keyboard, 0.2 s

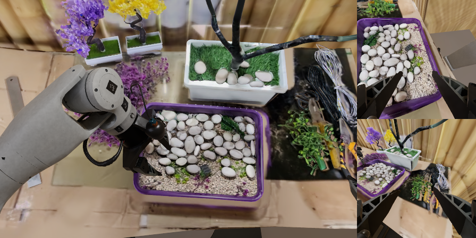R 386 652 154, -32 59 74, 92 0 40, 82. L -35 741 201, 49 83 -28, -28 -15 -95, 74. Camera 827, 0 92 38, 100 0 0

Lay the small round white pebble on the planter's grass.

L> d4 f10 s4 e2 x12
